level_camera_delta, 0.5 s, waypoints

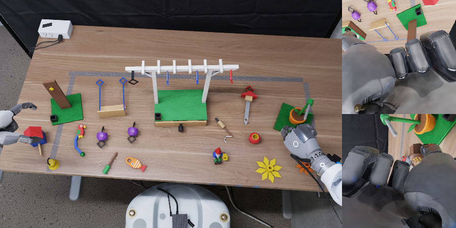R 446 994 405, 43 63 65, 66 27 -70, 25, tips -45 -149 234, -43 -182 235, -20 -146 137, 1 -146 132, 19 -154 122. L -427 853 367, 51 85 13, -32 5 95, 96, tips -48 118 233, -51 231 232, -8 146 136, 12 148 131, 31 153 121. Camera 1133, 0 90 43, 100 0 0

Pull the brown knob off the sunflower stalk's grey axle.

R492534505479537552475
